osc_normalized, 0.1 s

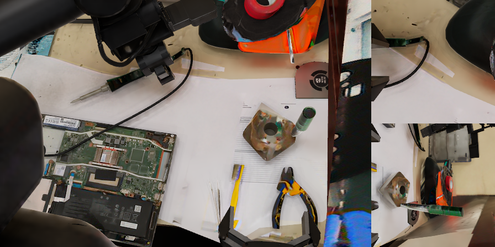R 199 -231 114, 95 13 -27, 13 -99 -2, 107. L 427 -1 73, 14 -8 -99, -82 -57 -7, 39. Camera 40 -192 879, 33 14 -93, 21 -98 -8

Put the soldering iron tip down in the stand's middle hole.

[0.000, 0.000, 0.000, 0.000, 0.000, 0.000, -1.00, 0.011, 0.031, -0.012, 0.022, 0.017, 0.007, 0.25]
